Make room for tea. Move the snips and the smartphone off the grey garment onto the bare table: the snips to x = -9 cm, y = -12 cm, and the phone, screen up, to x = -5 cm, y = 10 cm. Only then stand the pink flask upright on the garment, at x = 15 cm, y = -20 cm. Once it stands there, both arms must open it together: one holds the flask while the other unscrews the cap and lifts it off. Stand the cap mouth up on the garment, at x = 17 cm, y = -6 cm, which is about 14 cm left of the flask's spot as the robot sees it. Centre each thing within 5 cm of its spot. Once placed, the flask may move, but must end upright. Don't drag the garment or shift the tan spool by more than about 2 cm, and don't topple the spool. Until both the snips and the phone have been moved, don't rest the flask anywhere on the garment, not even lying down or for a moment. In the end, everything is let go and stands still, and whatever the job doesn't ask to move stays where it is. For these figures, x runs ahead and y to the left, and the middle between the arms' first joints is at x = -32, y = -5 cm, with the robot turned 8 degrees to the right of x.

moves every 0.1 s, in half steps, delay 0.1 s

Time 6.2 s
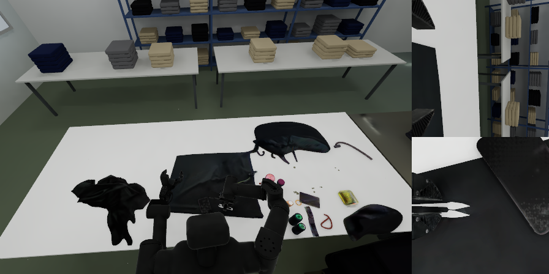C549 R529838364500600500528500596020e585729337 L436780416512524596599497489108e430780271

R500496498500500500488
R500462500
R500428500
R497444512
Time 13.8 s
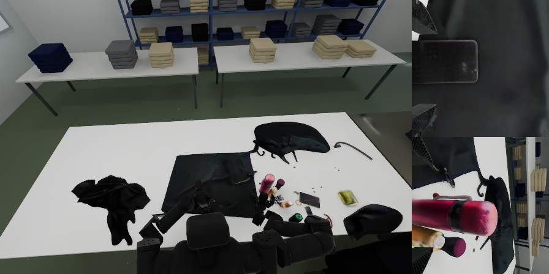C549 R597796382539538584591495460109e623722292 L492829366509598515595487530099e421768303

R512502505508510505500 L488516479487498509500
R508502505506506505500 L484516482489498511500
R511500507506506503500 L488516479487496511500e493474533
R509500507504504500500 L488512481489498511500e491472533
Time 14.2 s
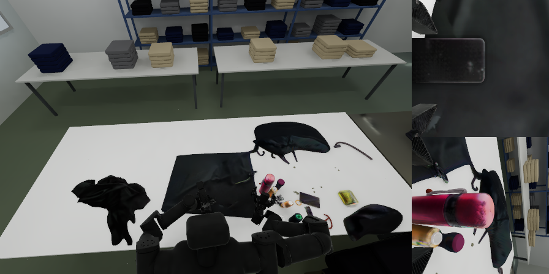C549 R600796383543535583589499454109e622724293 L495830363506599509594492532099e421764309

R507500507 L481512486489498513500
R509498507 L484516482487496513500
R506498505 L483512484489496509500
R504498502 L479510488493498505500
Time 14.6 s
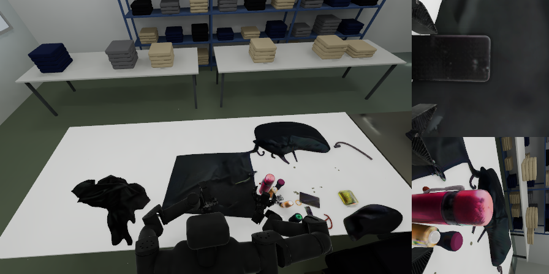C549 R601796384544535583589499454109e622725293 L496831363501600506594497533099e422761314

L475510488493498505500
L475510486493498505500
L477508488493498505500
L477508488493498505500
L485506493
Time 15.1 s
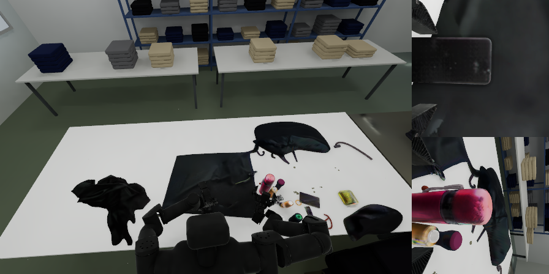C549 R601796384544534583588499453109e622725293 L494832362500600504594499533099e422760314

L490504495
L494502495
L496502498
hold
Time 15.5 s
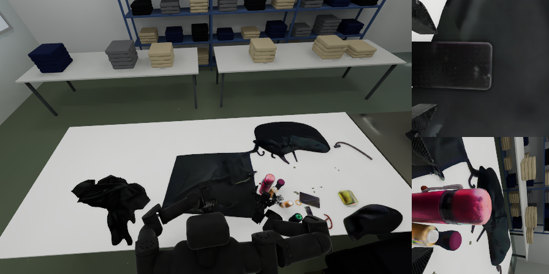C549 R601796384544534583588499453109e622725293 L493832361499600503594500533099e421760314

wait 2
L498506502
L496512502
L498510502
L496510504e488474523
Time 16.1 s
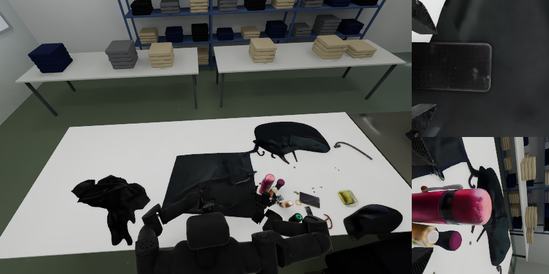C549 R601796384544534583588499453109e622725293 L492834361499600503594500534099e421759315

L496512504500504500500e485468529
L489508509
L495508508
L496512504
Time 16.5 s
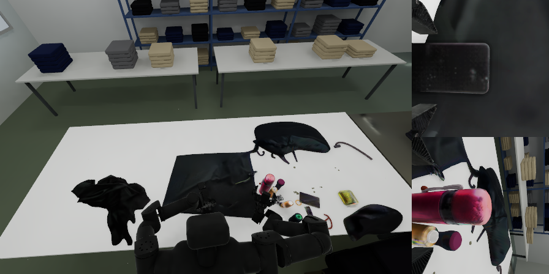C549 R601796384544534583588499453109e622725293 L491836362499600503595501532099e419756318

L498510504e492476519
L498510504502502500500e492472523
L491510511
L495508506
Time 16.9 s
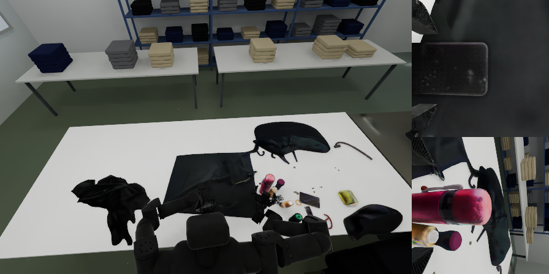C549 R601796384544534583588499453109e622725293 L491838362499600503595500531099e419753321

L498510502
L502512502e501486512
L502512500e501482516
L498508504
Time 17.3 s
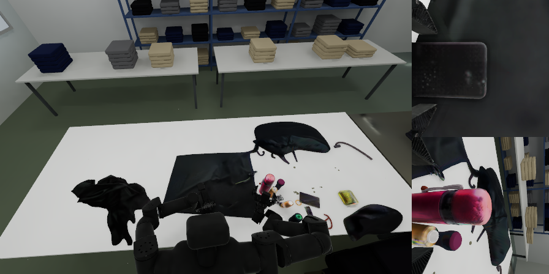C549 R601796384544534583588499453109e622725293 L490841362499600503595500531099e419752322

L500510504
L502510502
L504512500
L502514500
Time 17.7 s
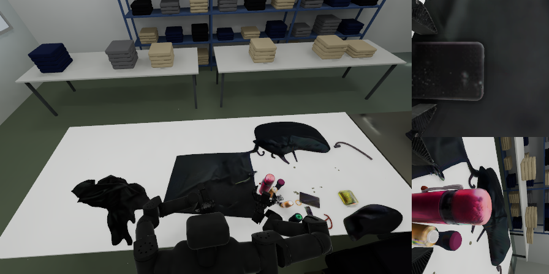C549 R601796384544534583588499453109e622725293 L490843363498600504595500532099e419751323

L502512498e503490510
L500500500
L500500500
hold
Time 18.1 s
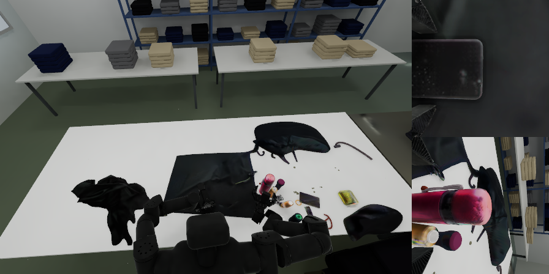C549 R601796384544534583588499453109e622725293 L490843363499600504595500531101e420750324

hold
L500494500500500500491
L500484500500500500491
L500484500500498500486
L502488502500498498490
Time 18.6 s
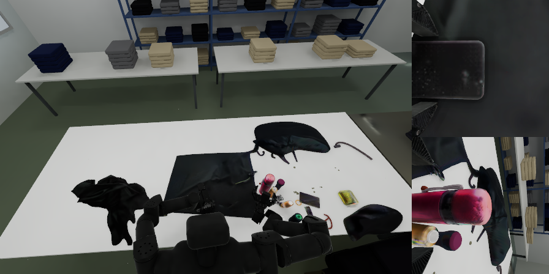C549 R601796384544534583588499453109e622725293 L490842363498600503595501531093e419749324

L504492502500500498466
L502494504500500500470
L500498502500500500477
L500500500500500500479e497490508
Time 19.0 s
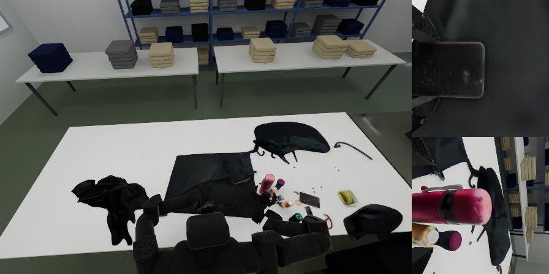C549 R601796384544534583588499453109e622725293 L490840363499600503595500532079e418748325

L502464500500500500479e487478511
L500430500502502500479
L505444507
L505478509
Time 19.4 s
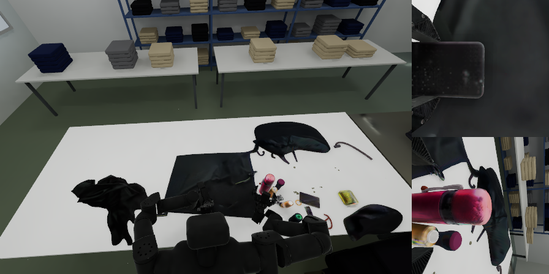C549 R601796384544534583588499453109e622725293 L490832363499600504595500531079e416746326

L502496502
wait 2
L481498484500516500490
L461498468500532500490
L447498463500538500490
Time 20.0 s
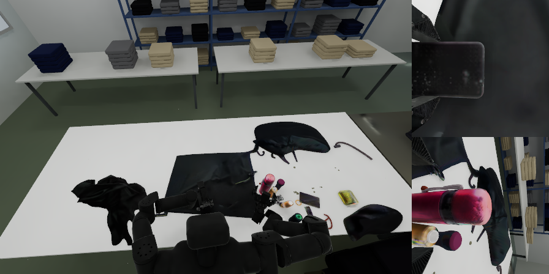C549 R601796384544534583588499453109e622725293 L487832360499600503598500520079e412743325

L449498463500538500490
L449498463500538500490
L449496461500538500490e456462494
L449496461500538500490e459462492
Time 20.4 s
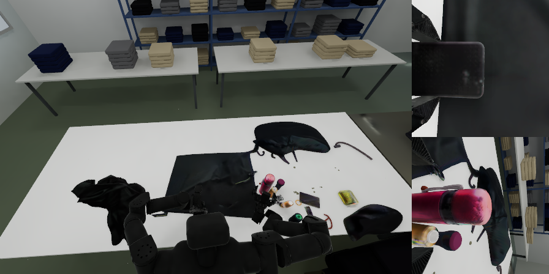C549 R601796384544534583588499453109e622725293 L476832351501600503600500492079e402738323

L449496465502538500490
L449498463500538500490
L450498459500538500490
L449498461500538500490
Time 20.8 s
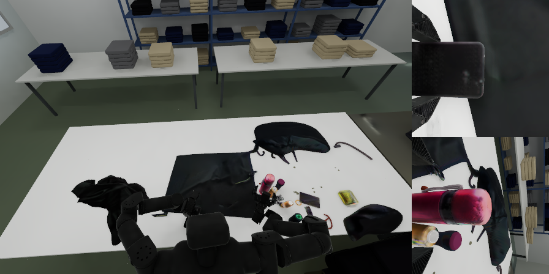C549 R601796384544534583588499453109e622725293 L466832343501600503593500464079e394732320

L450498459500538500490
R510510521 L451498461500538500490
R520520542 L452498459500538500490
R527518553 L451504461500538500490
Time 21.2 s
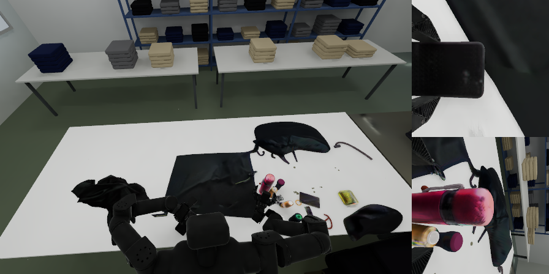C549 R603799388544535583589500453109e621726294 L455832335502600503580500439079e388728316

R525518555 L452510459498536500490
R523516552 L461526466498536500490e484508476
R521516550 L470540473500538500490e494516483
R519512538 L488540481498526500490
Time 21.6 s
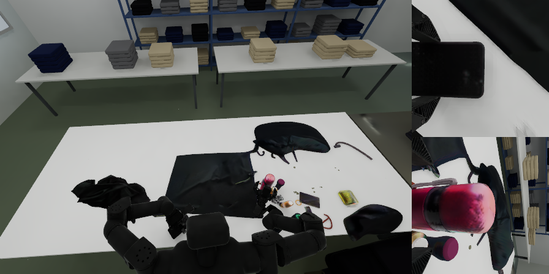C549 R608803398544535583589500454109e619729297 L447837330503600503560501420079e384728312

R514508527 L497534486498514500490
R507502515502502500460 L501518494498506500524
R501496506502502500460 L501506494498500500524
R500496504500500500460 L502498498500500500520
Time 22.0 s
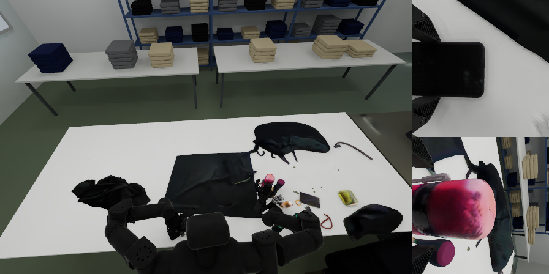C549 R610804401544534583588500453088e618731299 L446841328503600502555500416093e385729312

R500496502500500500460 L502494498500500500509
R502496502500500500471 L502464498
R502496502500500500477 L500440500
R502496502500500500477 L501436508
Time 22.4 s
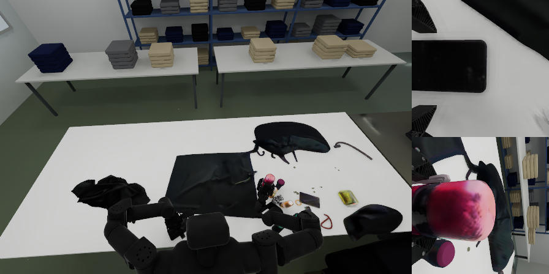C549 R610805401544535583588500453067e618730299 L446835327503600501555499416101e383727311

R502496500502500500477 L501448506
R496468504 L501438506509502485500
R489440505 L502420504517504471500
R491448511 L500446502512502481500
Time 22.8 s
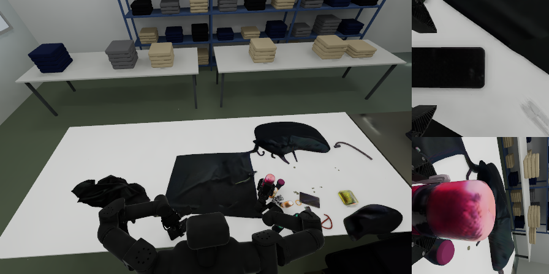C549 R609800401544536582588499453067e619729299 L446822328513599506554498416101e378722306

R497472510 L502482502505500494500e488500475
R500494502 Le499508494
R500496502
R500496504
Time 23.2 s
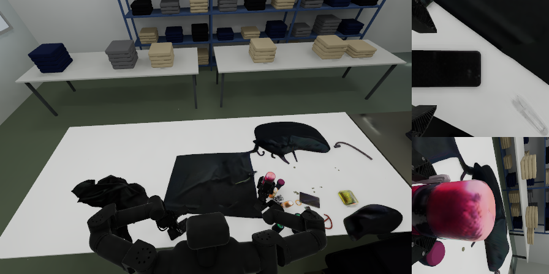C549 R608797401544535583588500453067e620726298 L447819328516598509553499415101e374719299

R500496504
R498496502
R498496502
R470496501500488500490 L514490517513508495506
R438496500500476500490 L529478537525518490506
R426500495500472500490 L538470542527522486505
R430502492498472500490 L538470544527522486500
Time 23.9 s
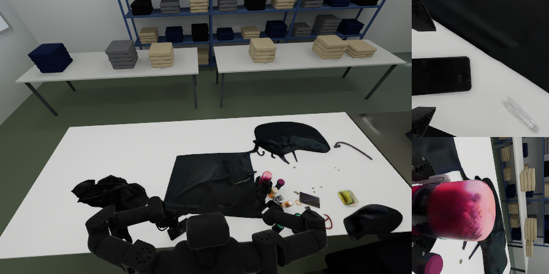C549 R598796402533534588594500465067e621726297 L451816335523595521544509411107e372719297

R431504490498472500490 L536472544529520489500
R431504490498472500490 L535474539529520489500
R428504491498472500490 L535474539527522488500
R430502492500472500490 L535474537527522488500
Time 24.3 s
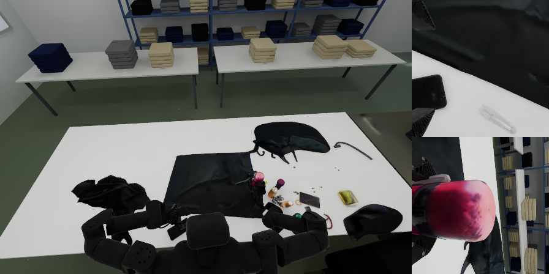C549 R585796401516535592599500483067e621725296 L458810344533587535533524409107e371718293

R430500494500472500490 L535474539527522488500
R430502492498472498490 L533476537525520488500
R428500491500472500490 L530476541527520488500
R428498493500472500490 L530478543527520488500
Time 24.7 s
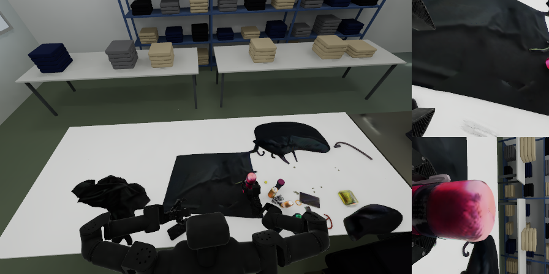C549 R569796400494534594600500506067e621724296 L467803355549573547520544412107e369718289

R428500493500472500490 L530480541527520488500
R424498493500472500490e498510498 L530480541527520488500
R425500491498472500490e498512498 L533480539525522488500
R426500491500474502490 L530480543527522488500
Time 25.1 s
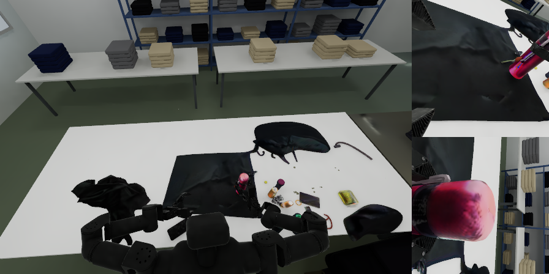C549 R554796399475535590596499527067e621725297 L474797363563557552511560421107e370720290

R426498493500474502490 L530480545527520488500e512522519
R426500493500472502490 L530480545527520490500e516526524
R428494497502472500490 L532478547529520489500
R428494497500472500490 L532476547529520489500
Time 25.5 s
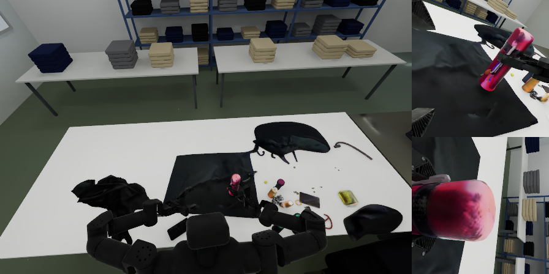C549 R539796397457535584589500546067e620727298 L481792372576540551505575434107e372723294

R426494497500472500490 L516488528553528513500
R426492499502472500490 L503498512581536534500
R426494497502472502490 L500502502589536540500
R428494497500474502490 L500502502591532541500
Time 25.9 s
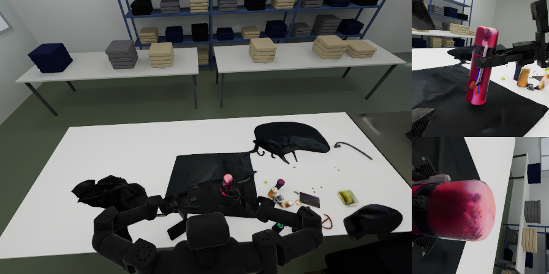C549 R524796396441535573577500563067e617729302 L483790376582528549477596483107e375725299

R430496498500474500490 L500498502591530539500
R428492497502472502490e480524520 L500500500591528539500e504522496
R438496498502474502490e480526516 L500502500593524537500e507528495
R448502499500478502490 L500504500593522535500
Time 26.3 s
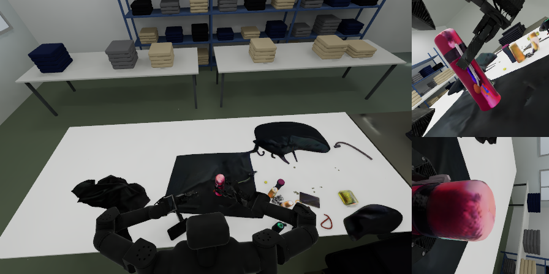C549 R511795395429535561565500576067e614732306 L483789376586520548456577547107e376727300

R458512498500478500490 L513506511565520516500
R462510498500478500490 L523506530537516495500
R472512499500482502490 L529504537531518491500
R478516498500484502490 L525506534531518491500
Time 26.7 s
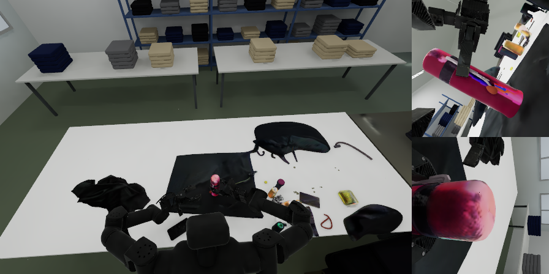C549 R503798395419535548551500586067e610736310 L488789380592504539463543583107e384736306

R488520497500492500490 L521504534533516491500
R494518499 L520506528531516493500
R494510497 L512506519516510495500
R495510493 L508504519516508495500
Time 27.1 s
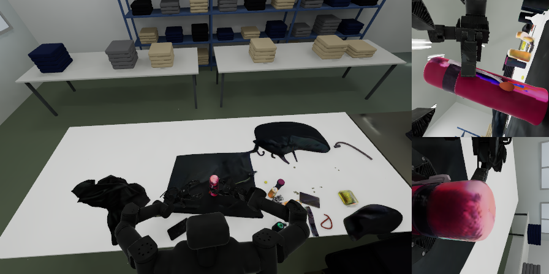C549 R502801395418535545548499588067e608738312 L492789385596492528475527593107e395745312

R495510493 L509500515521510494500
R495510493 L511502515516508495500
R495506493 L507502515516508495500
R495502493 L507500515519508494500
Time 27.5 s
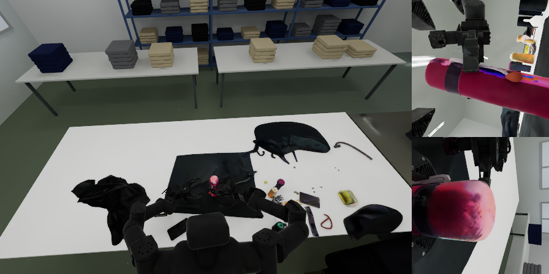C549 R502802395418535545548499588067e608738312 L493789387597485519483516597107e404749315

R495502493 L507502515515506493500
R495502493498498502540 L507504513517508494500
R496500496498498502540 L507502515521510494500
R500504498498500500537 L507502513512504497500
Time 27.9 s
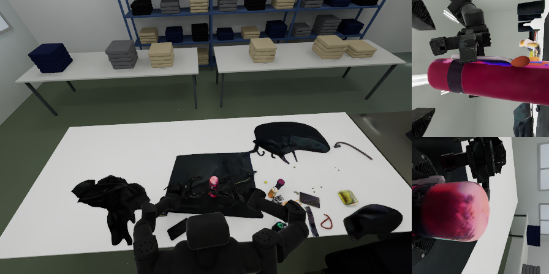C549 R501802395417534544547500588088e607739312 L495789388597478507493502600107e418755318

R502506498500500500520 L501502510
R502506500500500500507 L496502504
R502506498
R500504496
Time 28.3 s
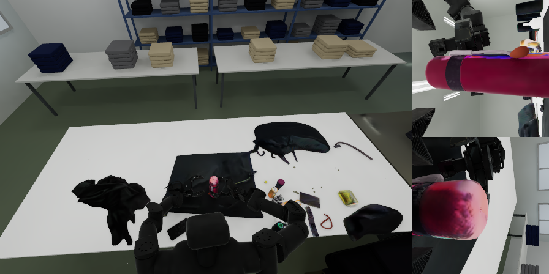C549 R501802395417534545547500588109e607739312 L495789389597478507493501600107e424757319

R500504498
hold
hold
hold
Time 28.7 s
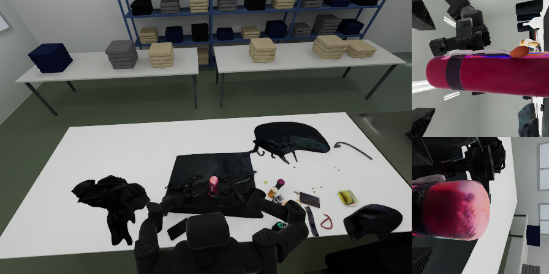C549 R501802395417534544547500588109e606740312 L495789390597478507492501600107e425757319

hold
R498524500502498502500 L524494504
R496546500501494506500 L545488508
R496558498499494506500 L554484503
R498552502501496506500 L548484504
R496542502503496506500 L540488504
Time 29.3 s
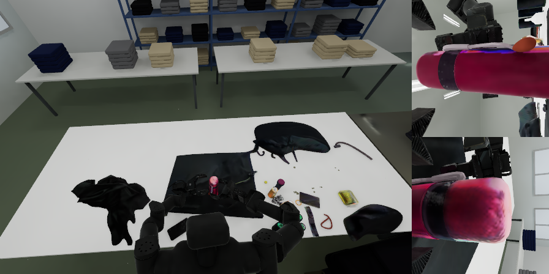C549 R500810395414529542544500590109e602745313 L503787391597477509491501600107e427757320

R498536500502496504500 L534490503
R500522502 L520494500
R500516504502500502500 L516496501
R500514504504498504500 L518496502
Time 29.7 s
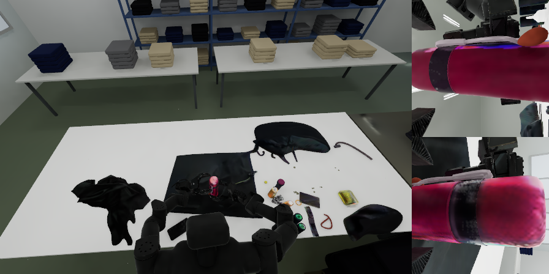C549 R500816394412526540541500591109e597750313 L508786392597477508492501600107e429756321

R500514502 L516496501
R502512504502498502500 L514496501
R498510504502498504500 L514496501
R500510504 L514496501
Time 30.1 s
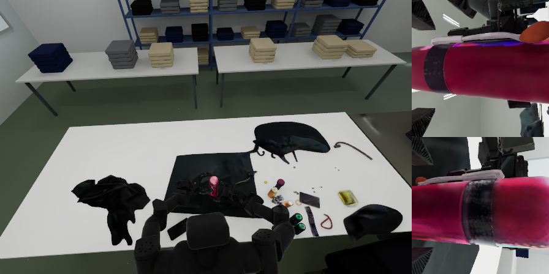C549 R499819394410523538539500592109e593754313 L511785392597477508492501600107e430756322

R500510502502498504500 L512496501
R502508504502496504500 L514496501
R501508506500500502460 L508496501500502500460
R501498506502502502460e495508493 L504498498500502500460
